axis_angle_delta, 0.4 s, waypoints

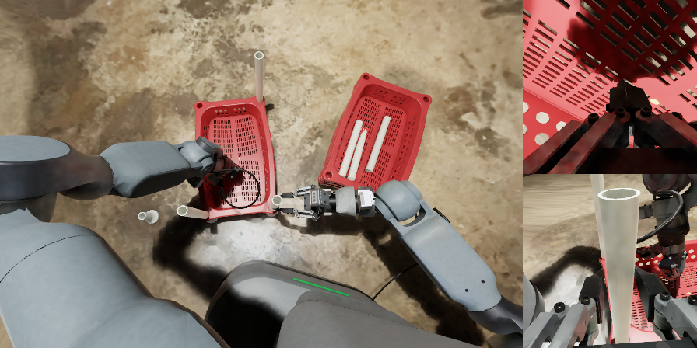R 227 180 266, -23 91 -34, 97 24 0, 30. L 346 343 41, 23 -28 -93, 51 85 -13, 0. Camera 156 204 903, 22 6 -97, 26 -97 0

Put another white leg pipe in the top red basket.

right position: 0.0 0.0 1.0; rotation: -0.78 0.62 -0.04 0.3; gripper: 0.0
left position: -0.3 0.0 -0.3; rotation: 0.40 0.79 -0.47 0.4
